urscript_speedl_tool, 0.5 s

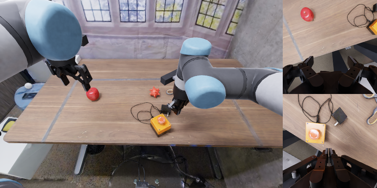R 146 468 336, 0 100 -1, 83 0 56, 4. L -237 323 345, 0 100 0, 94 0 -35, 85. Camera 630, -1 73 68, 100 2 0

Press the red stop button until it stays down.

speedl(in_tool([0.053, -0.067, 0.081, 0.00, 0.00, 0.00]), a=5) # right
rq_move(255) # right
speedl(in_tool([0.000, 0.000, 0.000, 0.00, 0.00, 0.00]), a=5) # left
rq_move(0) # left
